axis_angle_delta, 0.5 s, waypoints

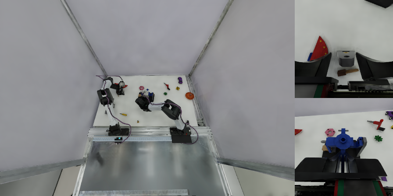R 361 27 88, 94 -16 -29, -16 -99 0, 16. L 484 321 33, 16 -69 -71, -98 -20 -2, 86. Camera -146 2 970, 49 1 -87, -1 -100 -2

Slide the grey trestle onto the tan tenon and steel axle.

right position: 0.0 0.0 0.0; gripper: 0.0
left position: -0.2 -0.4 -1.1; rotation: -0.06 0.91 0.41 1.5; gripper: 4.5
